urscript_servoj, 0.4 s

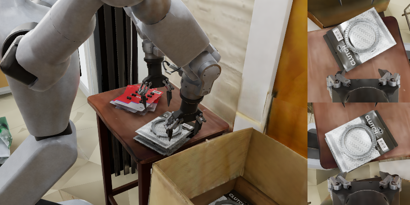R joints -101 -57 48 109 65 -12 -45, 398 -188 61, -2 22 -98, 99 11 0, 89. L joints 107 75 -67 -113 -101 32 17, 370 5 63, 1 -20 -98, -100 -9 0, 89. Camera 98 -925 651, 23 83 -50, 96 -26 1
servoj([-1.7674, -0.9884, 0.8462, 1.9043, 1.1337, -0.2037, -0.7894]) # right
rq_move(3) # right
servoj([1.8678, 1.3024, -1.1741, -1.9733, -1.7590, 0.5588, 0.2912]) # left
rq_move(3) # left

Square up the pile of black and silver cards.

servoj([-1.6610, -0.8999, 0.7919, 2.0855, 1.3477, -0.4326, -0.5845]) # right
rq_move(0) # right
servoj([1.8889, 1.3608, -1.1166, -1.8254, -1.4236, 0.3871, 0.5842]) # left
rq_move(1) # left
